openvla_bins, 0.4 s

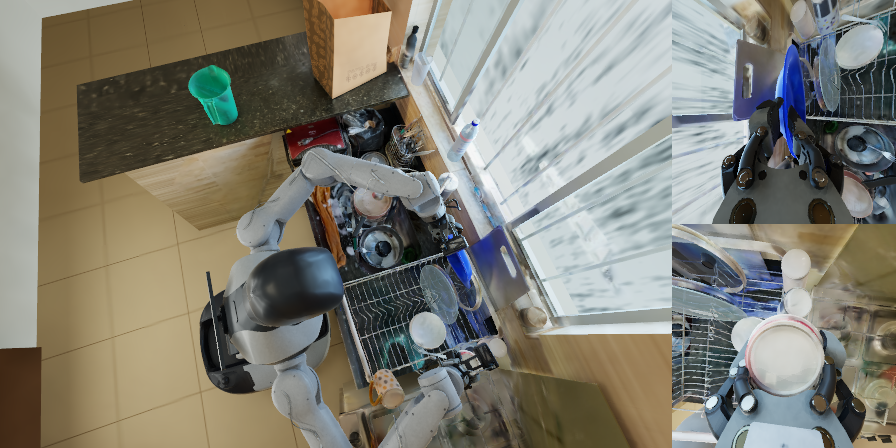R 405 436 1008, 59 3 81, 41 85 -33, 79. L 375 71 1009, 59 68 44, -80 44 40, 5. Camera 1361, 0 -33 -94

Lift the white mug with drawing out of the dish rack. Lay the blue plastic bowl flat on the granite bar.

128 128 128 128 128 128 80 123 122 124 128 131 128 0
